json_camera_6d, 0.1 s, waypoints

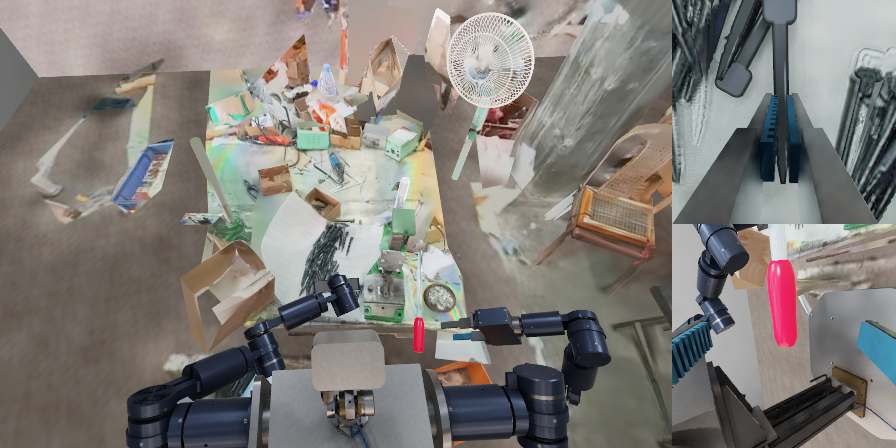R 318 295 990, -83 23 50, 54 52 66, 91. L -1 252 1403, -2 25 97, 100 -7 4, 6. Camera 1323, -2 -56 -83
{"right": {"position": [0.318, 0.295, 0.990], "rotation": [0.111, -0.820, 0.561, 0.540, 0.524, 0.659], "gripper": 0.091}, "left": {"position": [-0.001, 0.252, 1.403], "rotation": [-0.080, -0.967, 0.243, 0.997, -0.074, 0.035], "gripper": 0.006}}

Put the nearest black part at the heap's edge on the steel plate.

{"right": {"position": [0.318, 0.295, 0.989], "rotation": [0.109, -0.822, 0.559, 0.541, 0.521, 0.660], "gripper": 0.092}, "left": {"position": [0.020, 0.229, 1.354], "rotation": [-0.010, -0.967, 0.254, 0.997, -0.029, -0.070], "gripper": 0.003}}
